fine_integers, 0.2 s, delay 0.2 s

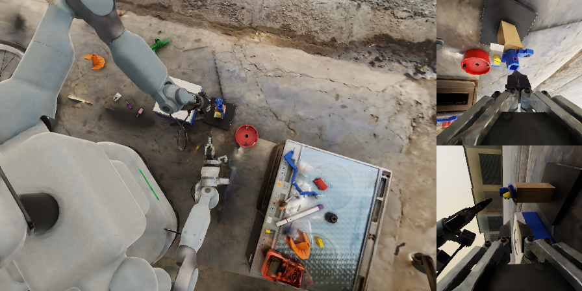R 385 41 146, 58 81 -9, 0 -11 -99, 11. L 471 129 200, 51 -15 -85, 50 86 14, 0. Camera 319 -126 1253, 6 9 -99, 83 -56 0
38526,4143,14604,-16207,4646,-5148,1132,47124,12883,19952,7202,24812,-91,0

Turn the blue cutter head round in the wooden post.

38538,4139,14613,-16213,4648,-5145,1077,46882,12423,19880,2045,26113,-592,0
